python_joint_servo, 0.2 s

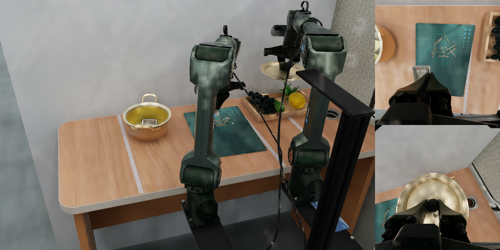R joints -18 95 -84 -2 56 2, 399 -280 194, 45 -14 -88, -31 -95 -1, 22. L joints -32 101 -78 8 67 -35, 325 -4 115, 15 6 -99, 3 -100 -6, 2. Camera -690 379 734, 81 -23 -54, -27 -96 0
right.servo_j([-0.308, 1.665, -1.464, -0.039, 0.983, 0.032])
right.gripper.move(0.022)
left.servo_j([-0.553, 1.769, -1.364, 0.131, 1.165, -0.615])
left.gripper.move(0.002)

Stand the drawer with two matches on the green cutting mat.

right.gripper.move(0.011)
left.servo_j([-0.624, 1.814, -1.388, 0.113, 1.167, -0.678])
